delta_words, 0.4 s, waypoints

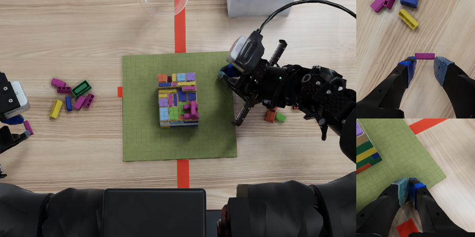R 66 836 335, -68 61 40, 51 1 86, 0. L -266 803 228, 44 87 21, 44 0 -90, 22. Camera 849, -1 96 29, 100 1 0

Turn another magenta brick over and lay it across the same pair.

R right 0 L right 155 up 47 away 16 tipaway 1 cw 14 tipright 1 close 10
